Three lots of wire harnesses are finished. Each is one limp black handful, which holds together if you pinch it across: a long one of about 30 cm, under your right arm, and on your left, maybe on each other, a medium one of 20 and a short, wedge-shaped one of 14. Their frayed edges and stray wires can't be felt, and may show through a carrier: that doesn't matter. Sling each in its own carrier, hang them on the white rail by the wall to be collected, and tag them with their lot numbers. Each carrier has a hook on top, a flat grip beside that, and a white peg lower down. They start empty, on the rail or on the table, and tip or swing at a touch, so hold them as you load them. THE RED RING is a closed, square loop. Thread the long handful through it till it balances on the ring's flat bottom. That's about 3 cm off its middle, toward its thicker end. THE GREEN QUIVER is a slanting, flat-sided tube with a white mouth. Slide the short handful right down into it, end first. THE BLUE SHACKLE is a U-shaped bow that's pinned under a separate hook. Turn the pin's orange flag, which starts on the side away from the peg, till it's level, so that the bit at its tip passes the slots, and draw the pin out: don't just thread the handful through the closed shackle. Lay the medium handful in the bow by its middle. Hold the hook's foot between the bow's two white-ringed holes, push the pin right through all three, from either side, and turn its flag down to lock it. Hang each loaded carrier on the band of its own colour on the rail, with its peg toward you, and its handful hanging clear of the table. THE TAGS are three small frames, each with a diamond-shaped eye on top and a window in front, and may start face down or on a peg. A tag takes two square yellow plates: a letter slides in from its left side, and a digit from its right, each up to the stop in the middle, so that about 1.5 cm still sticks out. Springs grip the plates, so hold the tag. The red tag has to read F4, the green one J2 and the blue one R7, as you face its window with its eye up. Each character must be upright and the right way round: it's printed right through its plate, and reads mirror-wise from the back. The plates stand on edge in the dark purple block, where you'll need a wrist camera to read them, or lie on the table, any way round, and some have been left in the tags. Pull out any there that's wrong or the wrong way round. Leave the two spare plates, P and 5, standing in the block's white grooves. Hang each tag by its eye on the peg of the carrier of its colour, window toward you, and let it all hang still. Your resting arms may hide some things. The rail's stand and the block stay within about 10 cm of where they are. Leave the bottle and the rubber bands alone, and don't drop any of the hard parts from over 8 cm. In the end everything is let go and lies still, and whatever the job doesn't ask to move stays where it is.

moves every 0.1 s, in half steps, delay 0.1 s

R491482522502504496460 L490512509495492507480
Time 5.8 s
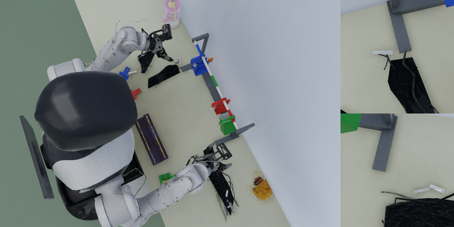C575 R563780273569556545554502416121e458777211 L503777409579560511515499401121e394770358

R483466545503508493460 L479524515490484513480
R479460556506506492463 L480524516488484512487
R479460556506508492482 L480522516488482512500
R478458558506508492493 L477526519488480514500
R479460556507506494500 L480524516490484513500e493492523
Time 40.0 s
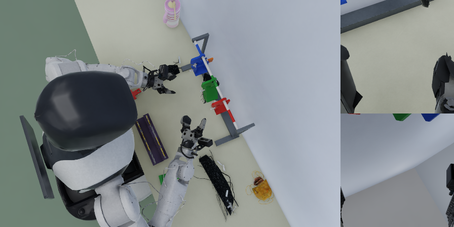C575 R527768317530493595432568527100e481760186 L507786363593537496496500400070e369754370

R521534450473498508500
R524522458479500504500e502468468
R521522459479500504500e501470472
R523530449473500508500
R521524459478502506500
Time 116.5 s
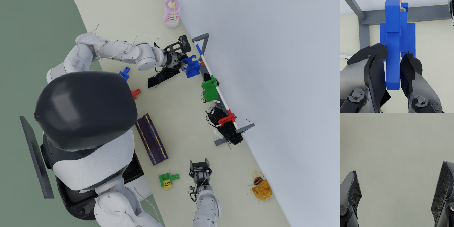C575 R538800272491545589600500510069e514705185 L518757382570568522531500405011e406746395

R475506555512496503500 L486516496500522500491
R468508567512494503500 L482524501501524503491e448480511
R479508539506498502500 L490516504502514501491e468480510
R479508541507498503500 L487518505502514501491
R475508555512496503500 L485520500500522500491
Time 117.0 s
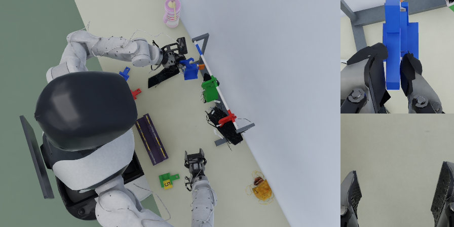C575 R533801284488537592599501512069e518709193 L516760381573567511514500401011e397743396

R468508567514494504500 L482524506499522502491
R479508539507498503500 L489518506499512502491
R479508541506498502500 L489518506499514502491
R477508555510498502500 L487520499500522500491
R469506569514494502500 L482524506501522503491
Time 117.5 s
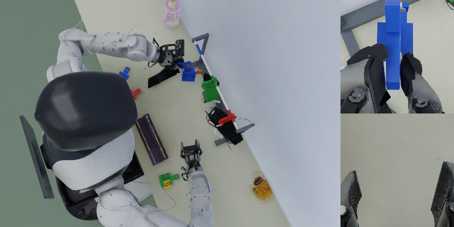C575 R527803297485529595599502515069e522716201 L513764380575567497496500400011e390740397

R479508539508496501500 L488518504501514503491
R479508539508498501500 L489516506500514500491
R478508554510498502500 L487518501500522500491
R467508569512494503500 L483524504501522503491
R480506542508496501500 L490516504499512502491
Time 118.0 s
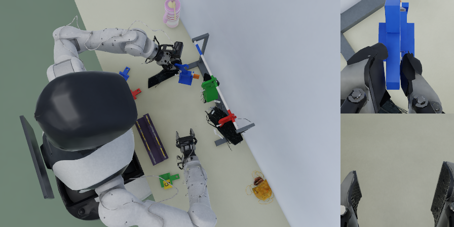C575 R521804311482519596598501518069e523724212 L510768380573567483477501403011e385737397

R481508540508498501500 L488516502499514502491
R479508554510498502500 L487518499500522500491
R469508569514496504500 L483524504500524500491
R480506542508498501500 L490516504499514502491
R481508540506498500500 L490516504499512502491e501504498
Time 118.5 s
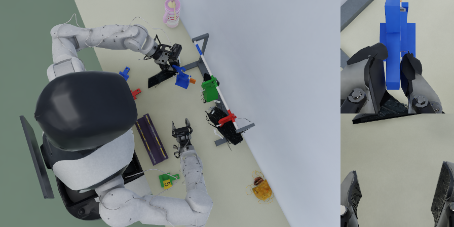C575 R515805325479509597598501521069e522733223 L507773380569566471461501408011e384735398

R479508554510498502500 L487518499500522500491e504506500
R470508568514496504500 L486522503500524500491
R470514566510496502500 L484524502500528500491
R474516567508498501500 L482528501500532500491
R482510544 L488520504499520502491
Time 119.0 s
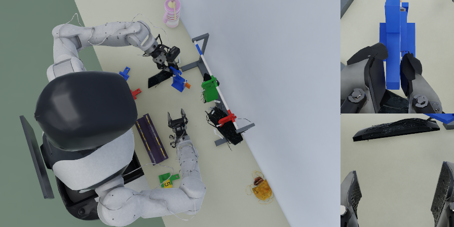C575 R510808339476500597597500524069e518741234 L503778379561567456441501419011e386735399

R485512537 L488520502500522500491
R490518544 L482524497498534499491
R491510533 L480530500498536499491e536432543
R496504509 L481530503500536500491e552368567
R503504497 L469536511503540503491e570360560
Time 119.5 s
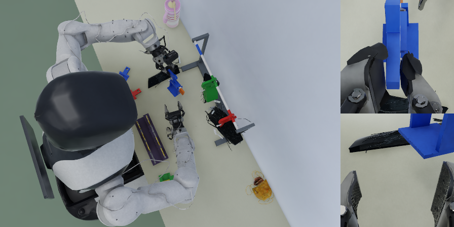C575 R506810349476499597597500524069e513746243 L500783378548565441422502438011e393732402

R501502498 L463540515503544503491e584382542
R501502498 L458542522503548503491e595396531
L452544528505550504491e594422518
L456544532505542504491e580446510
L465540531507530505491e562468502
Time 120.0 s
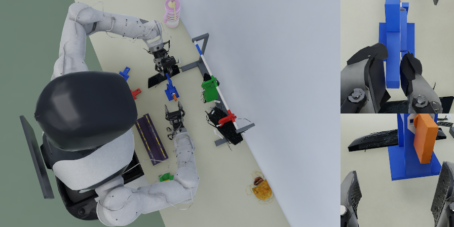C575 R507810349476499597597500524069e513746242 L495791376529564429407502464011e407715409

L486526522506514502491
L498518506
L501516503
L499516502
L497516501e518490499
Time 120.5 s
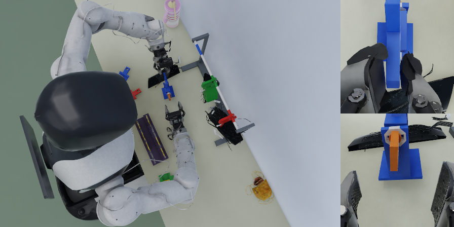C575 R507810348476499597597500524069e513746242 L492797379521566428404503474011e415712409

L498516499e520488498
L498512504
L501504503
hold
hold
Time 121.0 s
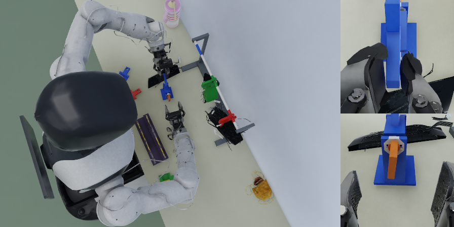C575 R507810348476499597597500524069e513746243 L492799379521566428403502474011e418711409

hold
R497504503500500506461 L500504500
R492506508498500510461 L500506500504500500491
R491506511498500510474 L499510497
R491504511498502510493 L498508495504500500491
R492506514499502508500 L499504497e506486500
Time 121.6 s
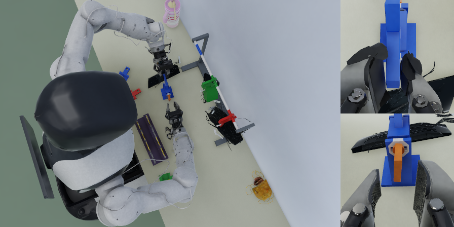C575 R505812350477499597597507523031e512748244 L492801379521568430404503474011e418711409

R489504517499500508500 Le511482500
R492500520
R493498521
R496498520
R495500517
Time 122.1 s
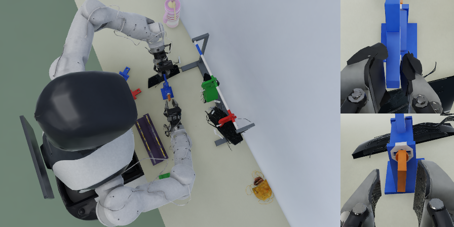C575 R503813354477499597597512523031e510750246 L492801379522569431404504474011e419709409

R496500516
R496498516 Le513484499
R498498516 Le516482498
R499498513
R500498506
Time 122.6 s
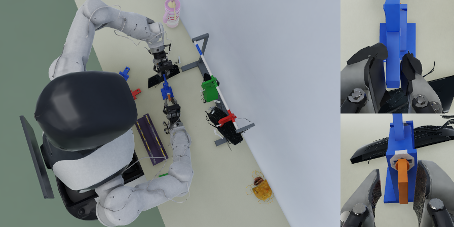C575 R503813357477499597597512523031e508750249 L492801379521569430404503474011e421707409

hold
R499498502499500502469
R499498502499500502469
R500498500500500500483
R500498500500500500493
